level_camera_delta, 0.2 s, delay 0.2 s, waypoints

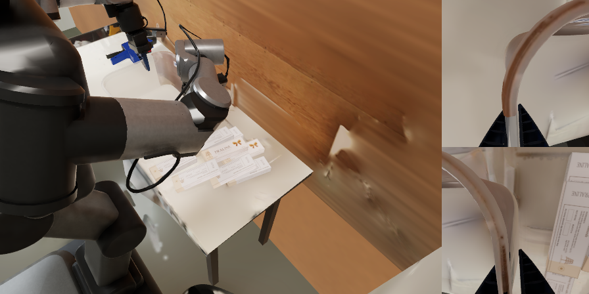R -87 695 713, -10 97 22, 62 23 -75, 10. L -292 694 974, 19 97 -15, 59 -23 -78, 10. Camera 806, 0 77 63, 100 0 0

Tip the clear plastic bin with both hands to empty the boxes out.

R497505501500501501490 L504505498499500499490
